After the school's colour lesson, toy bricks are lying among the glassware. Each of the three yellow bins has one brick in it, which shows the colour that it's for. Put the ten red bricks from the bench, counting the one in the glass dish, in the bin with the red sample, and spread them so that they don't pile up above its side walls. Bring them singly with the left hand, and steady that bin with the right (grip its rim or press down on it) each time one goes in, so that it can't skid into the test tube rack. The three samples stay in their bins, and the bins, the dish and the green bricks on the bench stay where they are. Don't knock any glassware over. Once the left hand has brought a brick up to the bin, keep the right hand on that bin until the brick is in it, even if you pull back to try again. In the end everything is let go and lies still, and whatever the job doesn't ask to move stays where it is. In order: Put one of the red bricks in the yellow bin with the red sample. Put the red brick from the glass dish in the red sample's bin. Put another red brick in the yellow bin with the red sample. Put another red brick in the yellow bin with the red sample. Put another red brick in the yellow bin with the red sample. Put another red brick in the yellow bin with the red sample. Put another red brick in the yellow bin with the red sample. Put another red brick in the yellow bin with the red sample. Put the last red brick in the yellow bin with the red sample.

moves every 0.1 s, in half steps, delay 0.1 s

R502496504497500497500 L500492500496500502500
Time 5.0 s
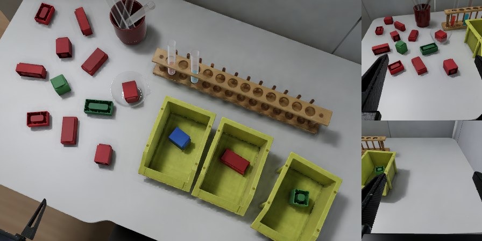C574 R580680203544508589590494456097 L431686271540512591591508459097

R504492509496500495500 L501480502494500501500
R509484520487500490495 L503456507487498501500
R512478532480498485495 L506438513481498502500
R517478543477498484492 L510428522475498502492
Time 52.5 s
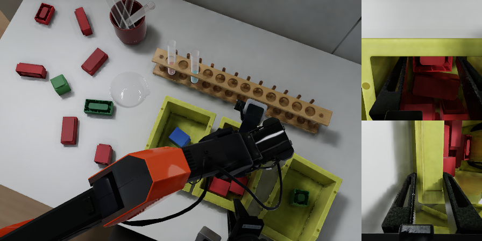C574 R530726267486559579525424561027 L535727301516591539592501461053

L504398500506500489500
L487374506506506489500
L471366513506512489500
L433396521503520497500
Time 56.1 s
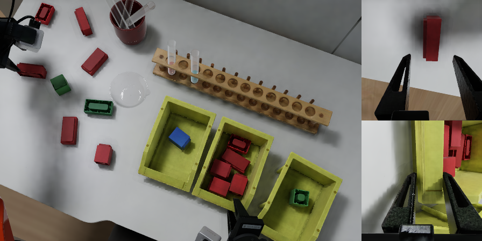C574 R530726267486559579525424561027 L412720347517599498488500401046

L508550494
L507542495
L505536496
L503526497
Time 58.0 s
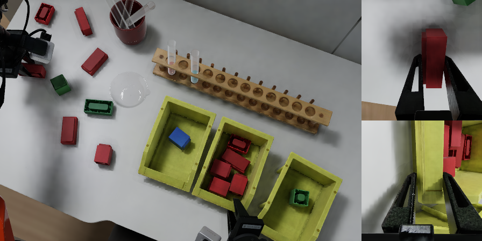C574 R530726267486559579525424561027 L414728345517599497487499401023

L555376476513480499490
L597394453512466497490
L634430421505466496490
L642448415505468496490
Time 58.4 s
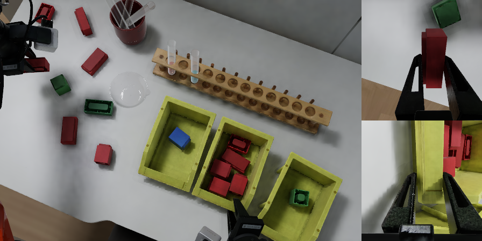C574 R530726267486559579525424561027 L425712340518598503509502400023

L642464411502468495490
L642472411500468496490
L643480413501468497490
L643484413499470498490
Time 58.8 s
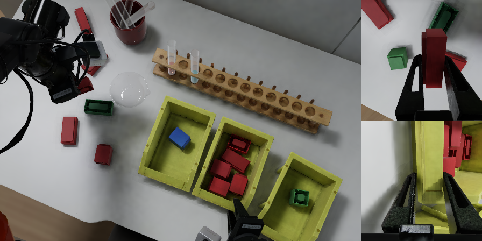C574 R530726267486559579525424561027 L451708325518598507538500408023

L645488412499470498490
L646490416501470497490
L647490413501472497490
L644492410499470498490
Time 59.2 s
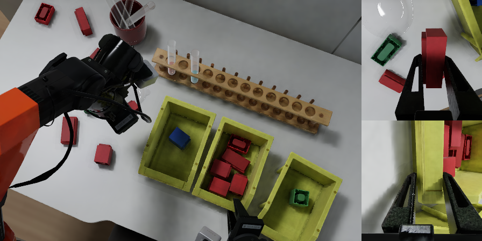C574 R530726267486559579525424561027 L477707310517598511564498423023

L646494409499470498490
L646498409500470500490
L643504413500472500490
L639508414500472500490
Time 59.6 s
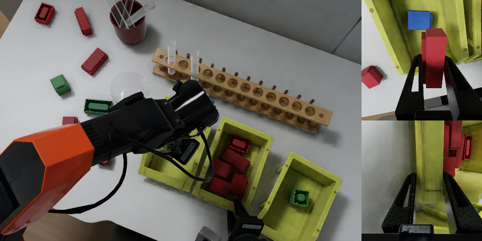C574 R530726267486559579525424561027 L504705294515598516583497444023

L609514430498478501490
L585520445498486501490
L553520466499490503490
L537516479501492502490
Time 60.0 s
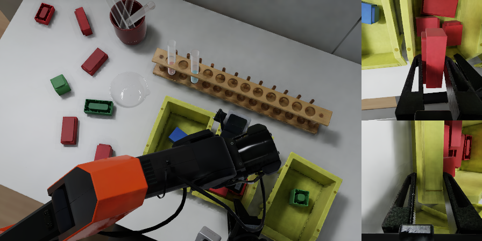C574 R530726267486559579525424561027 L523705282513598517591495458023

L519512487
L510508493
L504502498
hold
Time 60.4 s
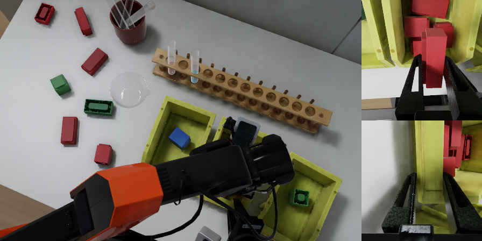C574 R530726267486559579525424561027 L527708280512598518592496461023

L498496501
L498496501
L498496501
L500496500
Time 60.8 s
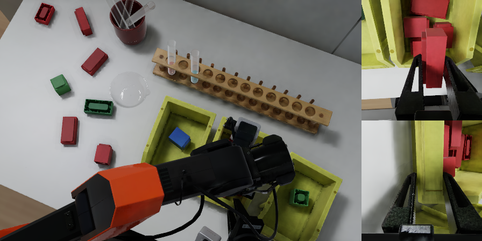C574 R530726267486559579525424561027 L527708280512598518592496461023

hold
hold
L500508500500498500490
L500520500499498503490
L500536500
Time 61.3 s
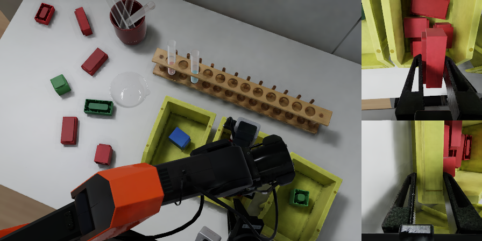C574 R530726267486559579525424561027 L527708280512598518592496461023

L500546500498500505490
L496546500497498508490
L496538500
L498526501
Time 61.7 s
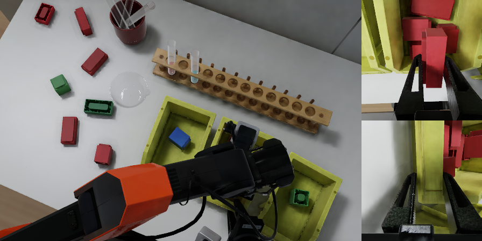C574 R530726267486559579525424561027 L527715280509598517592498462023

L498520501
L498518501
L498520501499500503490
L496516502
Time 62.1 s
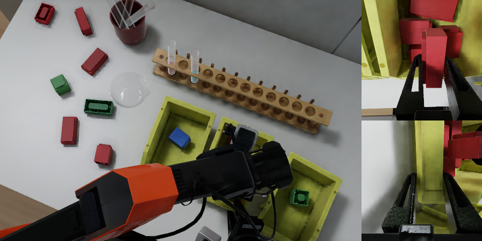C574 R530726267486559579525424561027 L527719280508598517592499462023

L501514502
L499516503
L499518503
L496512502499500503514
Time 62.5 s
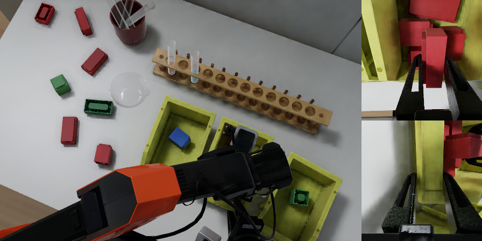C574 R530726267486559579525424561027 L527721280508598517592499462023

L498506501499500503507
L499504503
L501504502
L498504501
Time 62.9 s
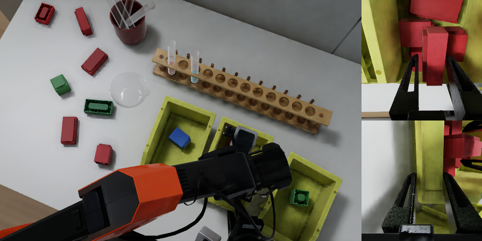C574 R530726267486559579525424561027 L527722280507598517593500462029

L498504501
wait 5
L500484500
L503466501499500498500
L505424502504502489500
L506390504507502482500
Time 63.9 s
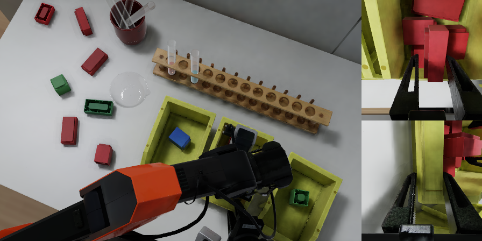C574 R530726267486559579525424561027 L526719280506598516593501462029

L475388527510508483500
L445402553511514486500
L414436573513514490500
L408456578512512488500
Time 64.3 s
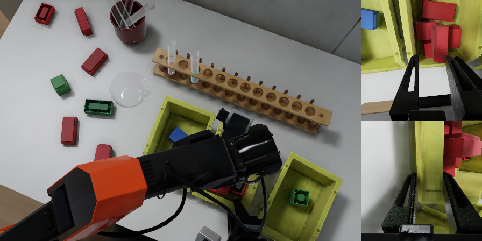C574 R530726267486559579525424561027 L521704286515597521589496454029

L395474584514516487500
L385482592516518486500
L376494601517516488518
L376500605515514489518
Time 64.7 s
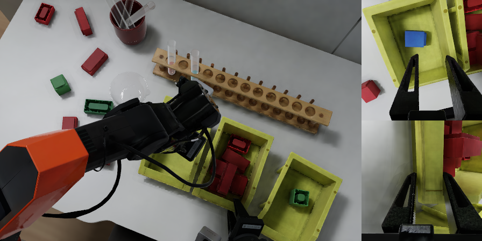C574 R530726267486559579525424561027 L502702302525593526580495440033

L376508605513514490526
L377512607512514488517
L377514607512514488533
L376514610514512487525
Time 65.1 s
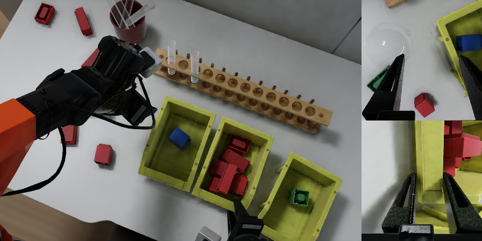C574 R530726267486559579525424561027 L481704321537588529568496427066

L379514612514512487514
L380520614512514488500
L382526618512514488500
L383532617512514488500
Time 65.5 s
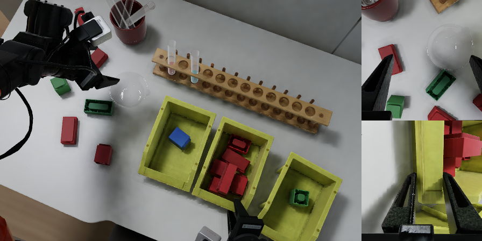C574 R530726267486559579525424561027 L461705341550581532555499417085

L391540614510514489500
L401546612509514490500
L422550600505512491500
L438554588503510492500
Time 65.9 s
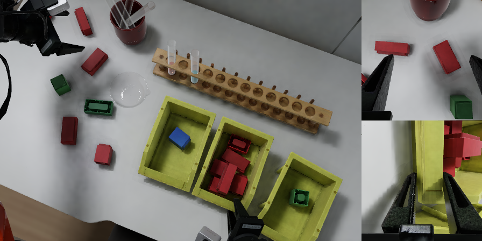C574 R530726267486559579525424561027 L443709362560573532544504410085

L465552568503508492500
L481550552502508495500
L497542532500506496500
L507532525501504497500
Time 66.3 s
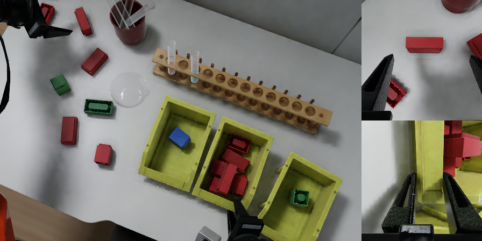C574 R530726267486559579525424561027 L436715374565570531539505408085

L509522511
L508510508
L508504503
L505500502
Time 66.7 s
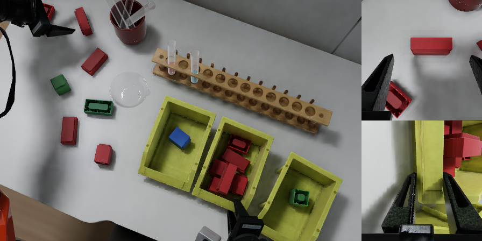C574 R530726267486559579525424561027 L437719376566569530538505408085

L504500500
L504498500
L504498500
hold
hold
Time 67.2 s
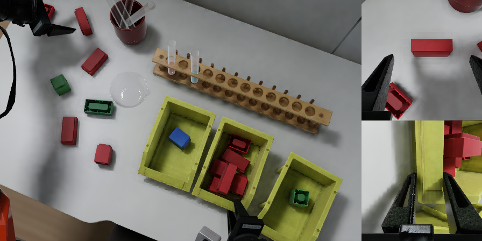C574 R530726267486559579525424561027 L437719376566569530538505408085

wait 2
L507506501502502514500
L515510500504500529500
L522514501503502521500
L523514498501502506500
